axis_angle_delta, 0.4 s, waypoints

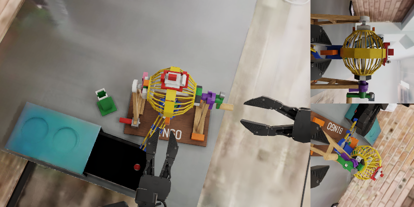R 419 -205 182, 33 90 -30, 85 -15 50, 43. L 372 14 134, 98 -19 -4, -19 -98 1, 28. Camera 154 42 1013, 33 0 -94, -1 -100 0

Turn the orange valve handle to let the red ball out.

right position: -0.1 -0.5 0.3; rotation: 0.50 -0.43 -0.75 0.2; gripper: 4.4
left position: 0.0 0.0 0.0; gripper: 2.8
